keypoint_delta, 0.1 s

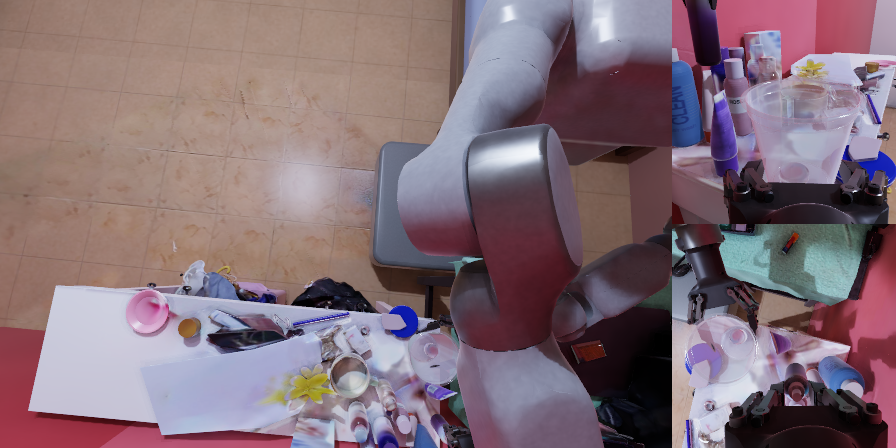R 201 639 -281, 0 100 0, 20 0 -98, 28. L 211 805 -168, -88 34 -34, -36 0 93, 81. Camera 879, 0 99 16, 100 0 0

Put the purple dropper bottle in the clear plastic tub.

R500500514502501489496501514 L500500500505500489495500512
